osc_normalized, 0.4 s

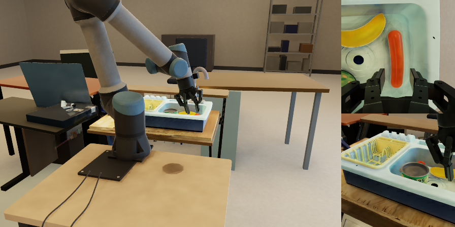R 292 -190 63, -3 -27 -96, -11 -96 27, 38. Camera -908 -399 456, 92 24 -32, 25 -97 0

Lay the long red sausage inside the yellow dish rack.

[0.003, -0.038, -0.137, 0.000, 0.000, 0.000, 0.11]
